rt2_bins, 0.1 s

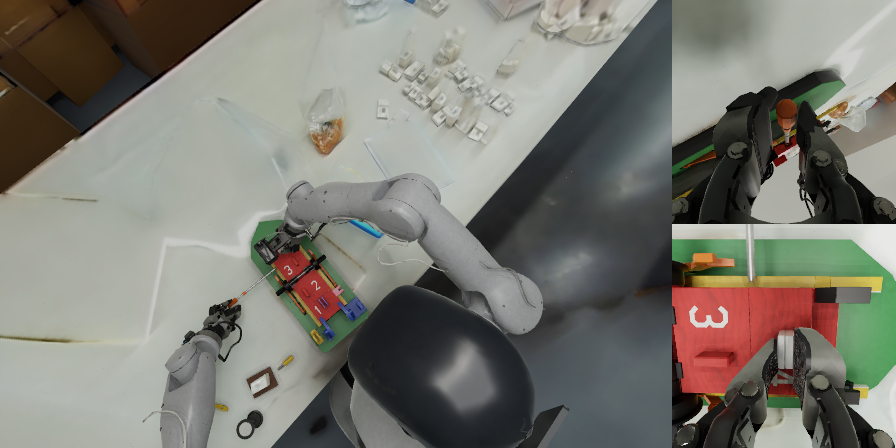R 505 -31 97, 7 50 -87, 99 -13 0, 11. L 505 195 76, 36 -56 -75, 86 -11 50, 13. Camera 209 44 1186, 20 -22 -95, -74 -68 0

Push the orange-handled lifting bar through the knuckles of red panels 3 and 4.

0 128 128 128 128 128 128 255 128 126 128 128 130 128 255
